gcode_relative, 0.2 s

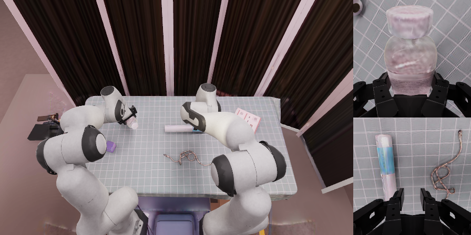R 513 -105 192, -5 10 -99, -100 -3 5, 29. L 570 304 127, 10 -14 -99, -64 75 -17, 60. Camera -106 -22 1259, 53 2 -85, 5 -100 0

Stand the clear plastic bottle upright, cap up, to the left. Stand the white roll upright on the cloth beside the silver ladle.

T1 G91 G1 X19.4 Y-0.9 Z-10.0 A6.3 B-0.5 C0.6 S69.7
T2 G91 G1 X-24.1 Y4.2 Z16.8 A-5.8 B6.4 C1.4 S19.9
